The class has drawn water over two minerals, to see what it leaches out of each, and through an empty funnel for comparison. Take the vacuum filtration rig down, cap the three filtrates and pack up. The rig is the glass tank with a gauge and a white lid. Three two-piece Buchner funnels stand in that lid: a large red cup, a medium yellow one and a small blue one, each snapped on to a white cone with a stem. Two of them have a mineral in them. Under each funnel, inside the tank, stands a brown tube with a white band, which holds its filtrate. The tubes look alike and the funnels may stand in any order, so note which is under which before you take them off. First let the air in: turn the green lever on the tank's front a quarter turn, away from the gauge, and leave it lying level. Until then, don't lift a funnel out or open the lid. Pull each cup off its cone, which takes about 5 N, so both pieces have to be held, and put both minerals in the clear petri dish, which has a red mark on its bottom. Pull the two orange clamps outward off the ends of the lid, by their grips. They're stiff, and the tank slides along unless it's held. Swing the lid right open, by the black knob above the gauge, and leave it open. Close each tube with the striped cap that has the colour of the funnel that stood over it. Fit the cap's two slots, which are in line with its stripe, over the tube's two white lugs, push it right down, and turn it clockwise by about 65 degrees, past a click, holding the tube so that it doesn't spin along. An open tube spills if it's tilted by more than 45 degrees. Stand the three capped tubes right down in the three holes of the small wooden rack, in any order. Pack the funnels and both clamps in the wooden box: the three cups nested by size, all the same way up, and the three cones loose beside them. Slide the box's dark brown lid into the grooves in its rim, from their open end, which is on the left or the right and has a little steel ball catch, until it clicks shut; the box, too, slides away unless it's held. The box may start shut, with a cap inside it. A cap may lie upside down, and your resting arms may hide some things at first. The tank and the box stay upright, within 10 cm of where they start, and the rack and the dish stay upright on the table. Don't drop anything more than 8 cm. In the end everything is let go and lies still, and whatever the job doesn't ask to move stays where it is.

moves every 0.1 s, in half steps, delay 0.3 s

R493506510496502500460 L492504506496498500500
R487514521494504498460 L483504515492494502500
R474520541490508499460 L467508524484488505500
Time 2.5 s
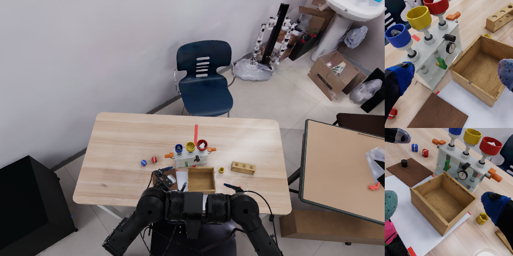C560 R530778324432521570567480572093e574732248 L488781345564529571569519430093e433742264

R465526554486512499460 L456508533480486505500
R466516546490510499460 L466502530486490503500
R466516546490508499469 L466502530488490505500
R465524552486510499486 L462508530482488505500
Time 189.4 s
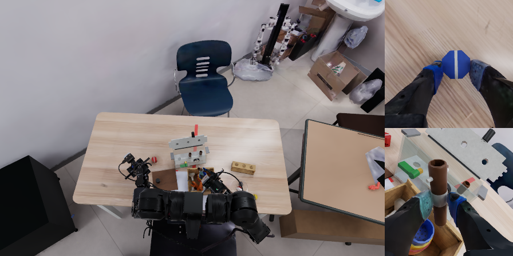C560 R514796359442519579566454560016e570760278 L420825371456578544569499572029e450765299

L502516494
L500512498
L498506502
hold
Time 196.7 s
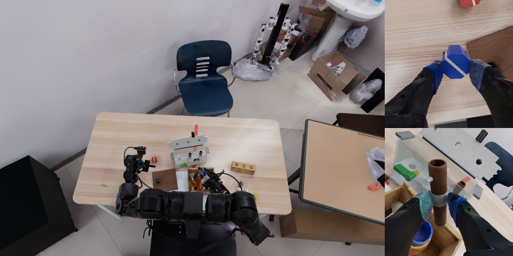C560 R514795359445517582569454556016e570759276 L439811365511596524598494482029e436757300

L569460488510518491490e483486483
L543476490506514496490
L545476489506514494490
L555468487506516492490
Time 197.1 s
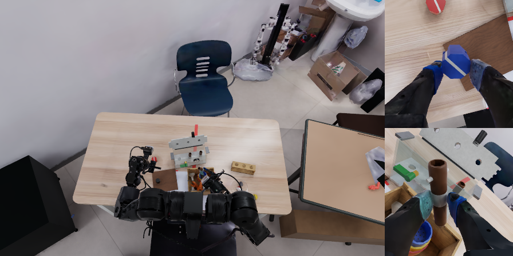C560 R514795359446517582569454555016e570759276 L449806364516595528596491473029e435756296

L569460486507520490490
L546476491506512494490e486488501
L547476489506512494490e482486503
L555468487506516494490
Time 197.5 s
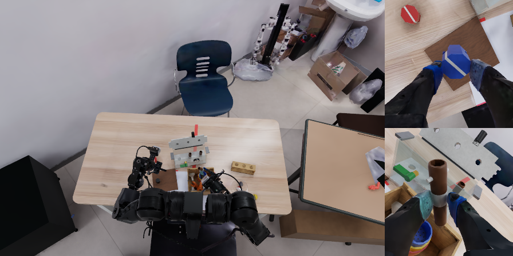C560 R514795359446517582569454555016e570759276 L458800362523593530592490462029e434755294

L571460488509520489490
L546474493506512494490
L548472493506512494490e491492513
L558466491508516494490e491492517
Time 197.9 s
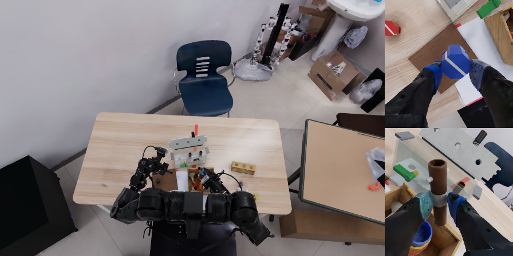C560 R514795359446517582569454555016e570759276 L468795359529590531588488453029e432754294

L569458488510522491490
L544470494508512494490
L546470493508512494490
L557466489508516494490e499498526
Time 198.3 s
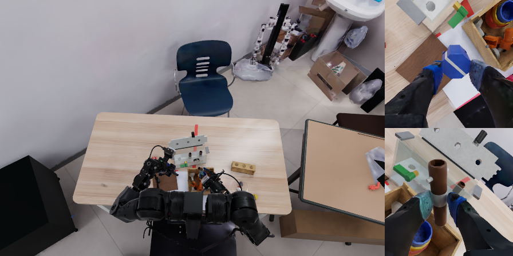C560 R514795359446517582569454555016e570759276 L478790357536588532582487444029e432754296

L571458488510520491490e502498536
L544470496508514494490
L546472495508512494490
L554472491508514494490
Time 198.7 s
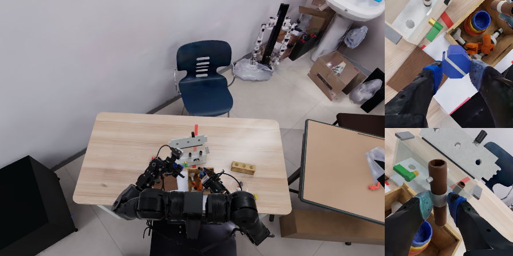C560 R514795359446517582569454555016e570759276 L488784355542585531575486436029e433754299

L558468491508516492490e510500536
L540476496506512496490e500490534
L534486498506510496490
L532494498504508496490
